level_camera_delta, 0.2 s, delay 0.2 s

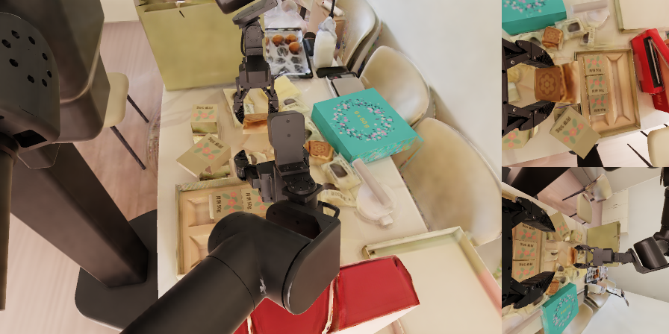R 30 496 407, -16 49 86, 98 -1 19, 86. L 16 619 624, 5 97 -26, -100 3 -6, 65. Camera 838, 0 80 60, 100 0 0

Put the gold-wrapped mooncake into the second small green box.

R483505517498500500499 L486467446479494499493
